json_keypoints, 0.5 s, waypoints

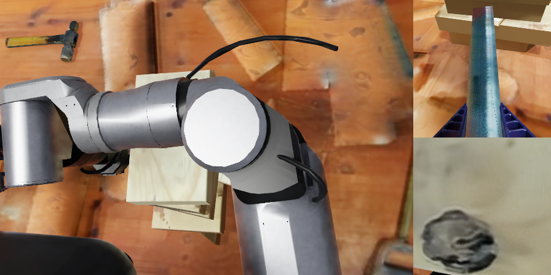R 339 100 192, 26 -11 -96, -97 -4 -25, 49. L 300 323 156, 23 -85 -47, -96 -26 0, 34. Camera 145 -209 891, 27 23 -94, 7 -97 -22
{"right": {"points": [308.4, 113.0, 306.8, 372.5, 101.2, 200.3, 305.8, 98.3, 182.8]}, "left": {"points": [271.8, 425.4, 212.0, 273.7, 316.2, 155.5, 326.1, 330.4, 155.7]}}

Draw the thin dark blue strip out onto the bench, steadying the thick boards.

{"right": {"points": [308.2, 108.7, 326.9, 372.6, 106.4, 219.9, 306.0, 103.1, 202.1]}, "left": {"points": [253.3, 442.1, 186.2, 282.0, 339.1, 130.8, 300.7, 346.2, 130.8]}}
